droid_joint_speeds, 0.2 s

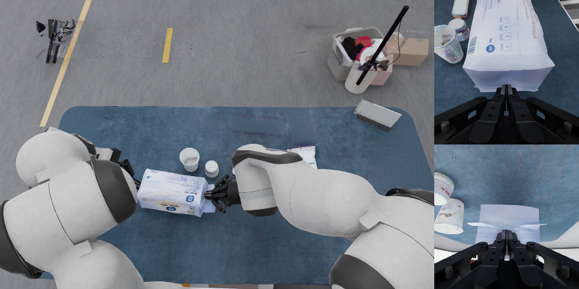R joints 59 1 -21 -151 112 147 -10, 341 96 138, 14 75 -65, -98 18 0, 1. L joints 4 10 26 -137 -36 113 110, 381 351 123, -10 -62 -78, -99 17 -1, 1. Camera -12 53 1108, 49 2 -87, 2 -100 -1

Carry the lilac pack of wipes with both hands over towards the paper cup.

[0.12, 0.34, 0.15, 0.31, 0.33, 0.03, -0.04, 1.00, 0.19, 0.30, 0.07, 0.28, 0.03, -0.14, 0.22, 1.00]
